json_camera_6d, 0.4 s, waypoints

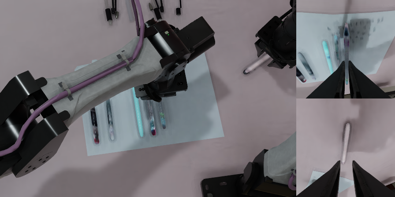R 269 -92 900, -13 31 94, 70 70 -14, 27. L 22 -18 854, 0 27 96, 99 -15 4, 7. Camera 851, 12 -27 -95
{"right": {"position": [0.269, -0.092, 0.900], "rotation": [0.705, -0.638, 0.311, 0.697, 0.704, -0.136], "gripper": 0.027}, "left": {"position": [0.022, -0.018, 0.854], "rotation": [-0.155, -0.952, 0.263, 0.988, -0.150, 0.040], "gripper": 0.007}}

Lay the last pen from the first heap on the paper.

{"right": {"position": [0.279, -0.099, 0.917], "rotation": [0.781, -0.561, 0.274, 0.611, 0.777, -0.152], "gripper": 0.027}, "left": {"position": [0.030, -0.015, 0.861], "rotation": [-0.158, -0.953, 0.257, 0.987, -0.162, 0.003], "gripper": 0.000}}
